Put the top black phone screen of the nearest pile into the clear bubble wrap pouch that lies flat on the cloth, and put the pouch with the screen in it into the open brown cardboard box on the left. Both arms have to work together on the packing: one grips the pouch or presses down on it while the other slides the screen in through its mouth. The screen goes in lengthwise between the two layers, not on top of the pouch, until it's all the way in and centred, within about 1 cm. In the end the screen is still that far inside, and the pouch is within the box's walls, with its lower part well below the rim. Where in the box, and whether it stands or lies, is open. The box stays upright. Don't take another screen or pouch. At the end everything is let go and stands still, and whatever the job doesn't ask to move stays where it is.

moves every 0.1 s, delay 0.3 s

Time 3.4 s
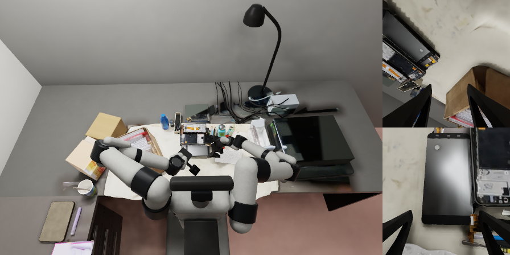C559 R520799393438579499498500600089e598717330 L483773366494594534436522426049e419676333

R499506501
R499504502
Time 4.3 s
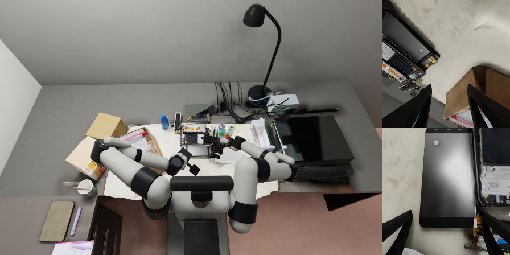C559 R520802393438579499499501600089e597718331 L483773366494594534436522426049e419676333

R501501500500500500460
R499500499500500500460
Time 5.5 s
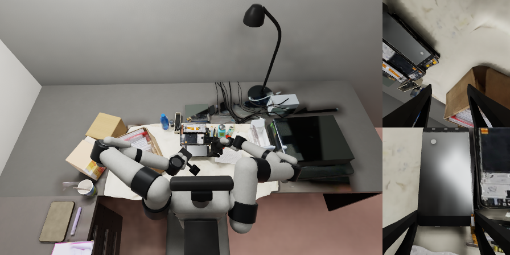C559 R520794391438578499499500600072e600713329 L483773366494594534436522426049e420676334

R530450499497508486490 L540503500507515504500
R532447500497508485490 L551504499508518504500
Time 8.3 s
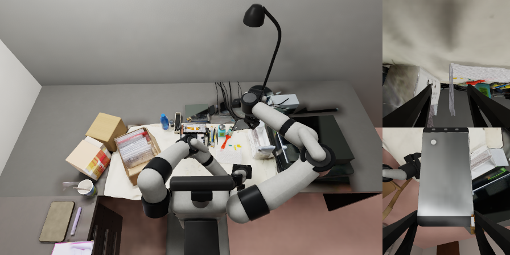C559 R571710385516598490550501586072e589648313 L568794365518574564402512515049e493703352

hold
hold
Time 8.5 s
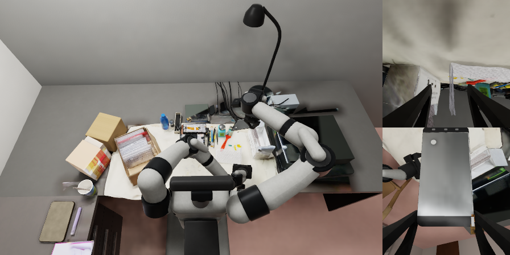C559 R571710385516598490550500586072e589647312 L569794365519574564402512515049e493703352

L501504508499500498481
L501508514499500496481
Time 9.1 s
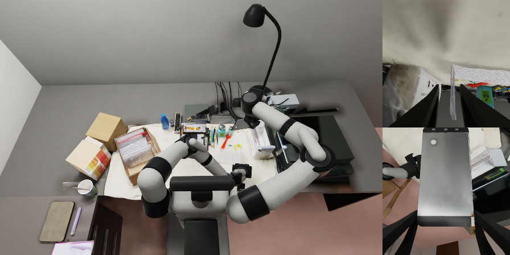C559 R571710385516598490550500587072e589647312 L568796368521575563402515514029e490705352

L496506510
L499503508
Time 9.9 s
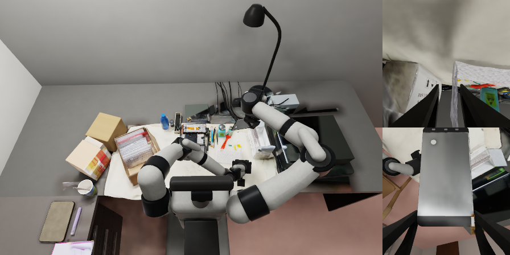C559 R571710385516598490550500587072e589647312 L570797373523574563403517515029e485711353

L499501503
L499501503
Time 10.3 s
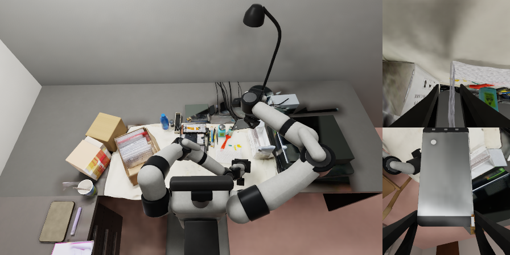C559 R571710385516598490550500587072e589647312 L570797374523574563403517515029e485711353

L499501502
hold
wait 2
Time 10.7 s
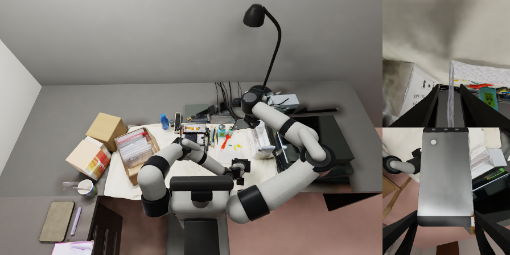C559 R571710385516598490550500587072e589647312 L570797375522574563403517515029e485711353

L500501500500500499495
L500500500500500499495
L499500500500500500495
L500500500500500500495
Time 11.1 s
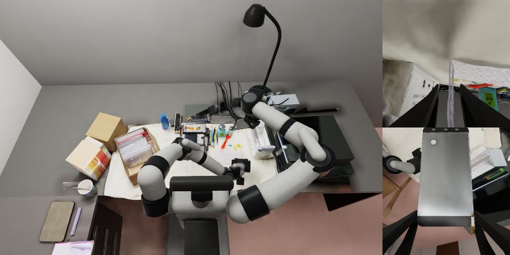C559 R571710385516598490550500587072e589647312 L570797375523574563403517515028e485711353

L500500500500500500495
L500500500500500500495
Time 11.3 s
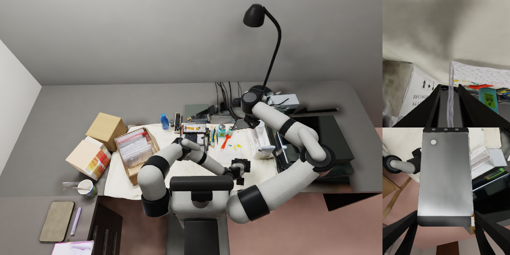C559 R571710385516598490550500587072e589647312 L570797375523574563403517515024e484712353

L500499500500500500495
L500499500500500500495
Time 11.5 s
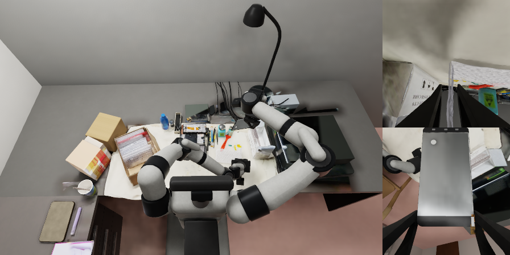C559 R571710385516598490550500587072e589647312 L570797375523574563403517515019e484712353

L500500499500500500495
L500500500500500500495
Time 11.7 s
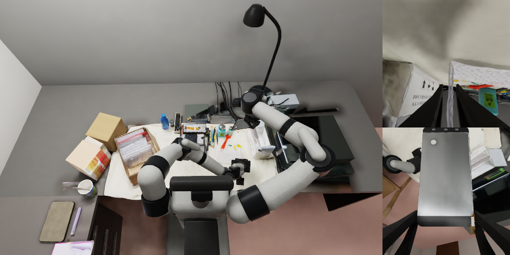C559 R571710385516598490550500587072e589647312 L570797375523574563403517515016e484712353

L500500500500500500495
L500500499500500500495
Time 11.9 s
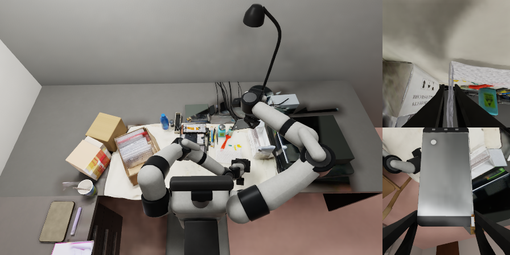C559 R571710385516598490550500587072e589647312 L570797375523574563403517515012e484712353

L500500499500500500495
L500500500500500500495
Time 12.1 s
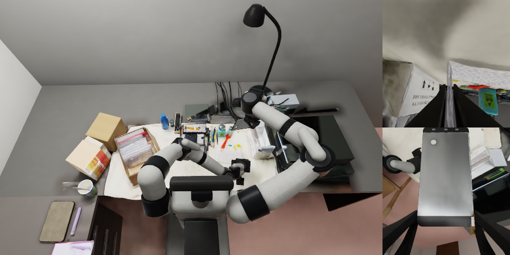C559 R571710385516598490550500587072e589647312 L570797375523574563403517515011e484712353

L500500500500500500507
hold
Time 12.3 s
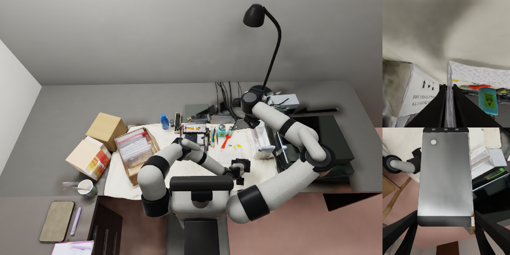C559 R571710385516598490550500587072e589647312 L570797375523574563403517515010e484712353

hold
hold
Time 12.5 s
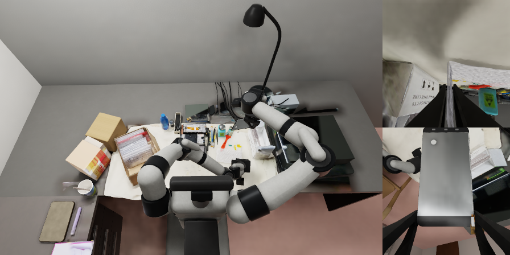C559 R571710385516598490550500587072e589647312 L570797375523574563403517515010e484712353

L497486501500500502490
L494472501501500503490
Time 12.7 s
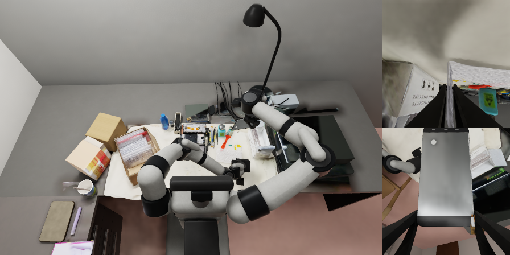C559 R571710385516598490550500587072e589647312 L570797375523574563403517515010e484712353

L492463503501500504491
Re492493498 L490465503501500505491
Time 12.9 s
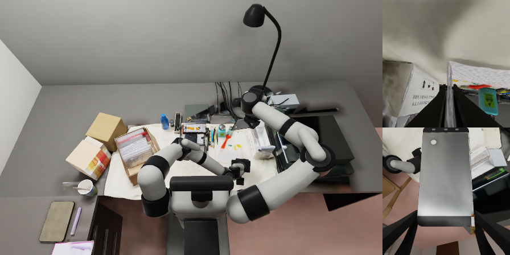C559 R571710385516598490550500587072e589647312 L569796374522575563403517515010e484709354

Re490491497 L486468506502501507491
R499497501 L485469506502501508491
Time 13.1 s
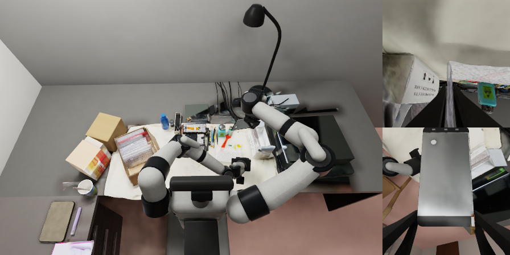C559 R571710385516598490550500587072e589647312 L568788374521574563402515515010e483704355

R498497502 L484468507502502509491
R500501499 L483468507502503510491
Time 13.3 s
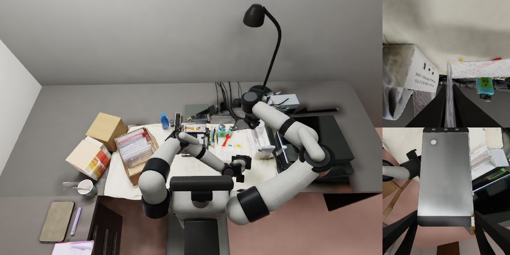C559 R571710385516598489550501586072e588646312 L567783375519575564402512516010e482699356

R500502499e491492498 L480470509502503511491
Re489491497 L479471510503503512491
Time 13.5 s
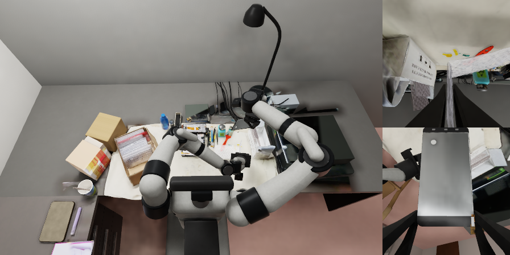C559 R571709385517598491550500587072e587646312 L563775376515575564402505517010e479691357

R501498502 L478474512504504512491
R500498501 L479476512503505512491
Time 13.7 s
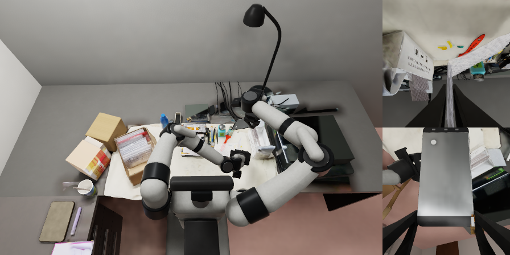C559 R571710385516598490550501587072e587645312 L561771377512575565402499519010e478686357

L478480515503506512491
L478482517504506511491
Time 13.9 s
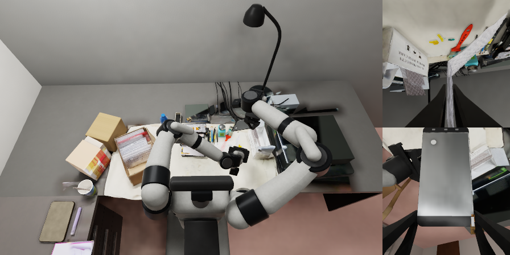C559 R571710385516598490550501586072e585644311 L557765379508575566403491522010e476680356

Re491494498 L477487518505507511491
Re491494498 L479489518504508510491
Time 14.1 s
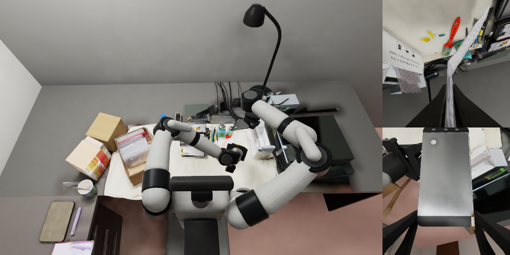C559 R571709385516598490550500587072e585644311 L552761381504574567405482526010e473674355

R499498501 L479491519505509510491
R499498501 L478491521505509511491
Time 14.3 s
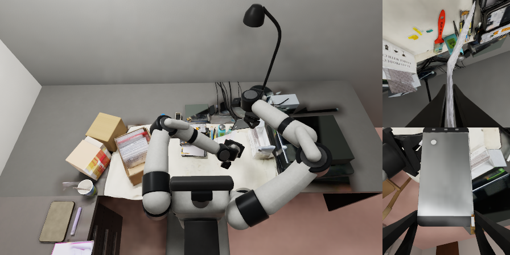C559 R571710385516598490550500587072e584643311 L547758385501572569408473529010e471670354

R498504501 L479492520505508511491
R496507502501501499490 L481493519504507509491
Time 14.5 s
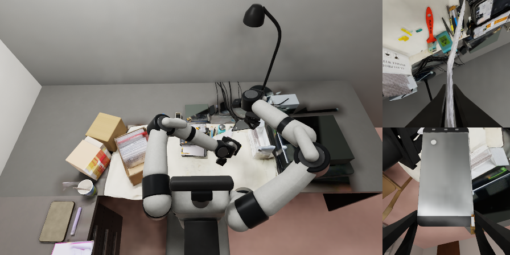C559 R571710385516598490550500586072e583642310 L543755389500570572413464534010e469665352

R496508502 L484494517504505507491
R494510502 L486496513505504508491
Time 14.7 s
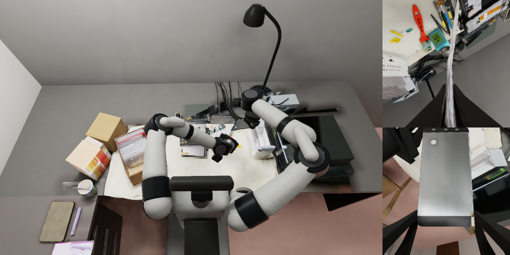C559 R571710385516598490550500587072e583642311 L540754391500568573417459538010e469663351

R492512502e494499509 L489498510505504510491
R493510501e493498507 L493498508504503508491
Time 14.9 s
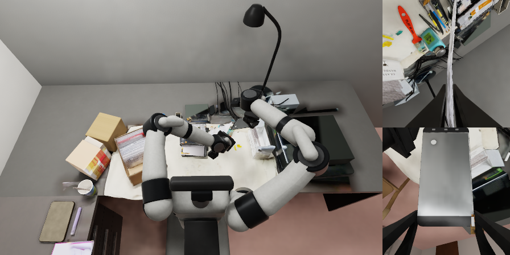C559 R571710386517598492550498586072e583642311 L537753395499566575422453541010e468661349

R497508501 L500499503505502508491
R498505502 L501502500506501510491
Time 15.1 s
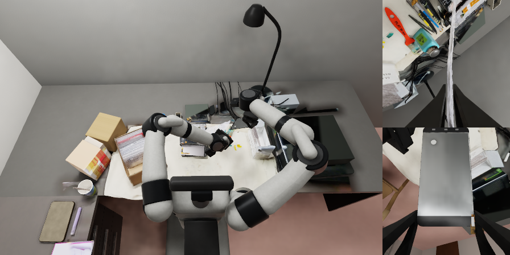C559 R568712387517598492550498586072e582642313 L533752397496564577426446541010e468659348

R499505500e498500504 L501502499504501507491e507506503
R499506499 L501502499502501505491
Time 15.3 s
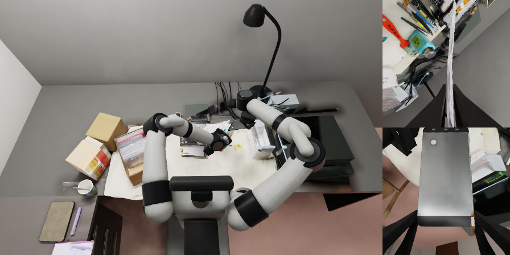C559 R568713387517598492550498587072e581642314 L533752398495561579429442540010e471659348

R499506500 L498501501
R498507500
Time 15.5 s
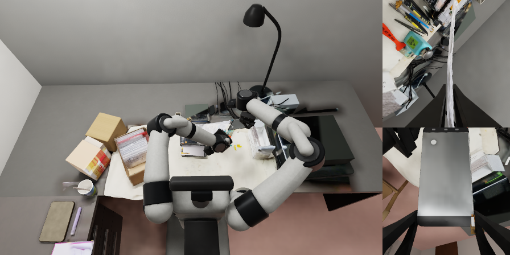C559 R567714388517598492550498587072e581642314 L533752398492558581434436539010e472659348

R498506500
R498505501
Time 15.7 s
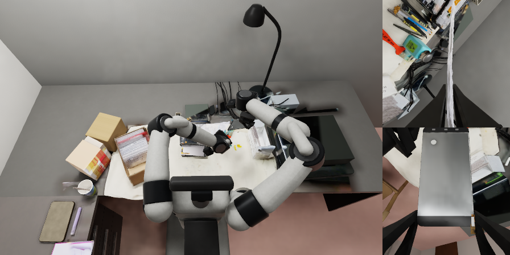C559 R567714388517598492550498587072e581642315 L532753398490558581435435539010e473660349

R497505501
R498504500
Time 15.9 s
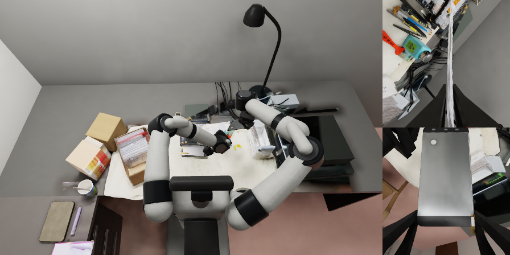C559 R567715388518598492550498587072e581643316 L532753398490558581435435539010e473660349

R500503499
R501503499
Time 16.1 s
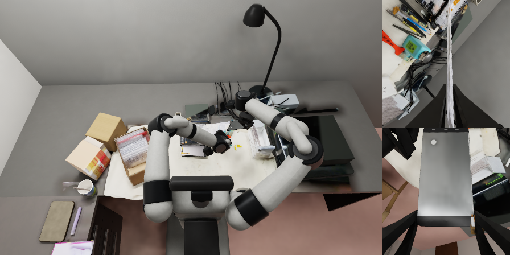C559 R566716388518598492550498587072e581643316 L532753398490558581435434539010e473660349

R501503499
R500503499
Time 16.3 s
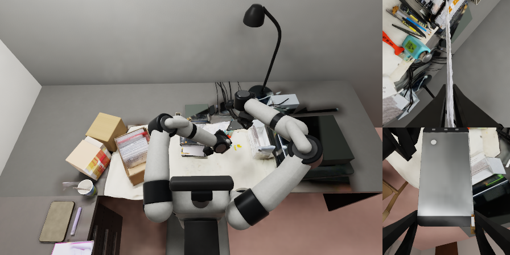C559 R566716388518598492550498587072e581643317 L532753398490557581435434539010e473660349

R501502499
hold
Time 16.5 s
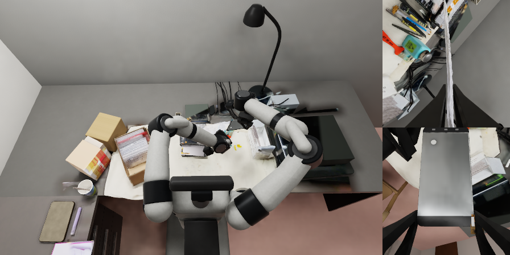C559 R566716388517598492550498587072e581643317 L532753398490557581435434539010e473660349

hold
hold
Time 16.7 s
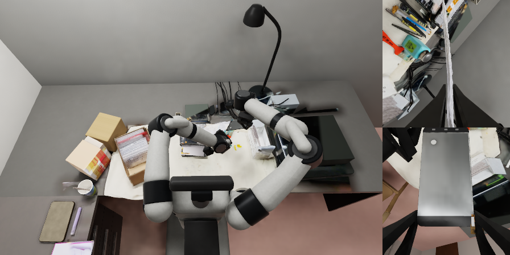C559 R565716388517598492550499587072e581643317 L532753398490557581435434539010e473660349

hold
hold
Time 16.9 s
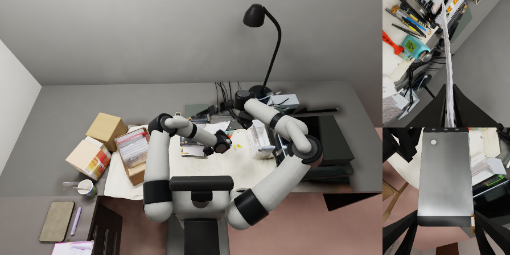C559 R566716388517598492550499586072e581643317 L532753398490557581435434539010e473660349

hold
R498501500
R496501499
R495503499
R496504500
R495505501
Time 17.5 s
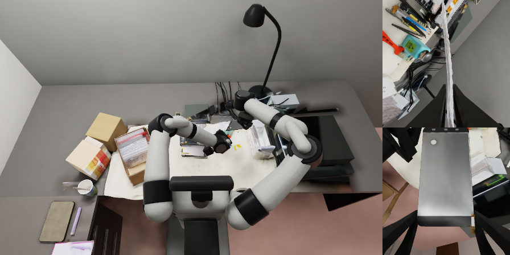C559 R565716388517598492551499586072e580643317 L532753398490557581435434539010e473660349

R494504501
R494504502
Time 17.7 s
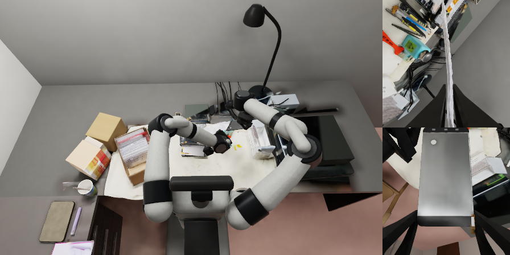C559 R566717388517598492551498586072e580643317 L532753398490557581435434539010e473660349

R494505501
R495503501
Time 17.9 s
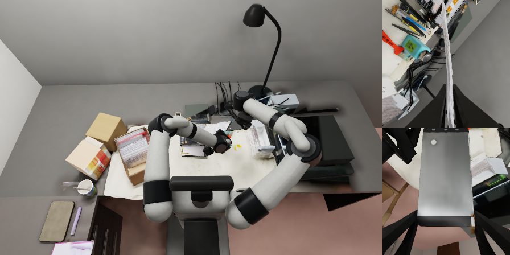C559 R565718388517598491551499586072e580643318 L533753398490557581435434539010e473660349

R495503501
R495503501
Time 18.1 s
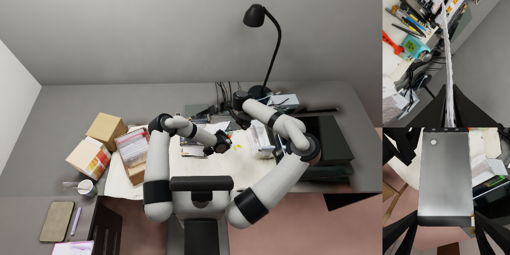C559 R564719389517598491551498586072e580644319 L533753398490557581435434539010e473660349

R496503501
R497501500
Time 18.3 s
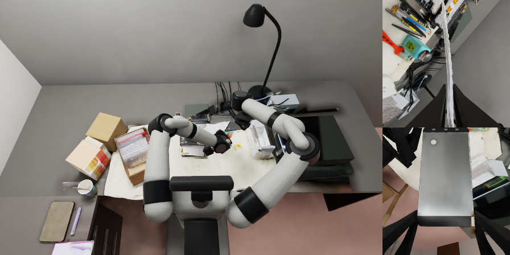C559 R564719389517598491551498586072e580644320 L532753398490557581435434539010e473660349

R498500499
R498500500
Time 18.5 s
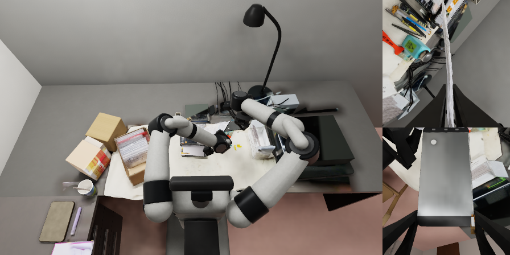C559 R563720389517598491551499586072e580644320 L532753398490557581435434539010e473660349

R498500500
hold
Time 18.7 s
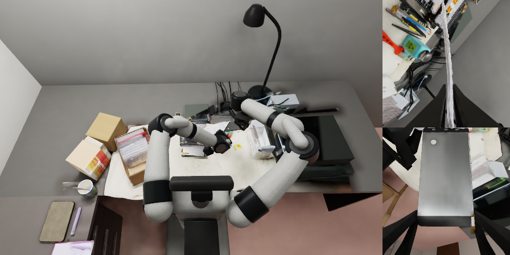C559 R563720389517598491551499586072e580644320 L533753398490557581435434539010e473660349

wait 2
R494507502
R489514506
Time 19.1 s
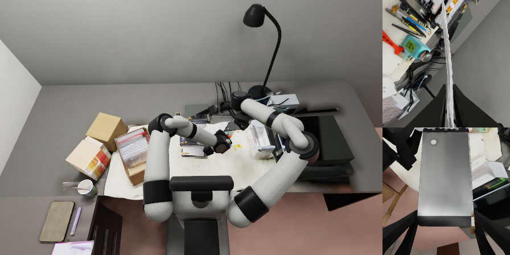C559 R563720389517598491551499586072e580645321 L533753398490557581435434539010e473660349

R486519507
R486519507
R488518508
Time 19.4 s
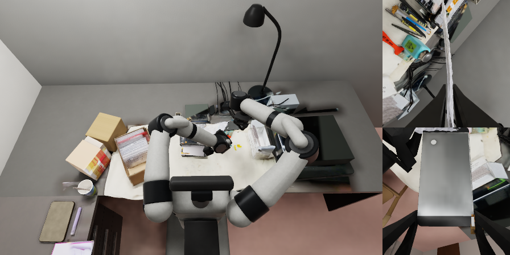C559 R561722390517598492551498586072e580646323 L532753398490557581435434538010e473660349

R489518509
R482519510 L494503502
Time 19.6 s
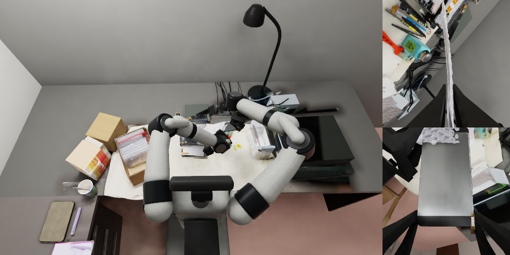C559 R558726391517598492550499586072e579648327 L532753398490557581435434538010e473660349

R475521512e484511525 L487505504
R478517509e483506519 L486505503
